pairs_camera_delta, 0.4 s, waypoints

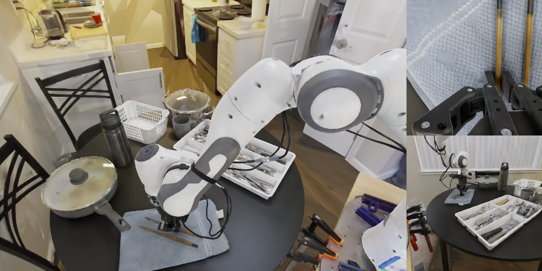R -95 318 815, 16 80 58, -35 60 -72, 17. Camera 785, -1 -77 -63

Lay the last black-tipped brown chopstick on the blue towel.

position x=+2 y=-41 z=-39 rotation rx=+0.2 ry=-0.4 rz=+0.5 grip=+1
